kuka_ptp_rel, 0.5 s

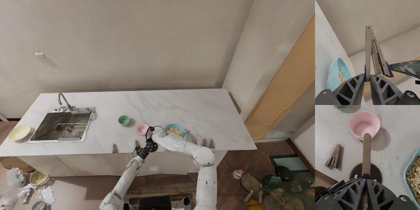R joints 4 -69 -14 -72 126 39 -37, 602 -4 170, 48 20 -85, 39 -92 0, 0. L joints 57 -75 -46 -50 -99 2 -40, 599 1 121, 75 -63 22, -40 -16 90, 7. Camera -65 -10 1250, 69 -4 -72, -8 -100 -2

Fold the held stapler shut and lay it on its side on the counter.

R: PTP_REL {A1 2.73, A2 2.92, A3 1.08, A4 -5.12, A5 3.70, A6 1.12, A7 -3.83}
L: PTP_REL {A1 -0.09, A2 -0.02, A3 0.03, A4 0.05, A5 -0.02, A6 0.01, A7 -0.12}
L: GRIP(0.0)
